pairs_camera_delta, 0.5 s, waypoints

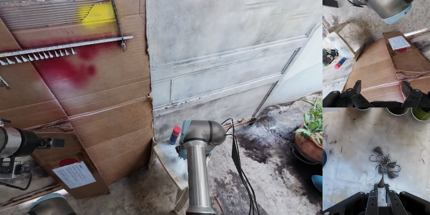R 171 438 1419, -4 73 68, 66 53 -53, 17. L -395 131 569, -3 25 97, -100 2 -4, 88. Camera 1371, 0 -68 -73

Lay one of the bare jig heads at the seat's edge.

R: position x=-3 y=+2 z=-16 rotation rx=-0.2 ry=+8.8 rz=+8.0 grip=-17 | L: position x=+9 y=+9 z=+20 rotation rx=-0.3 ry=+0.7 rz=-1.2
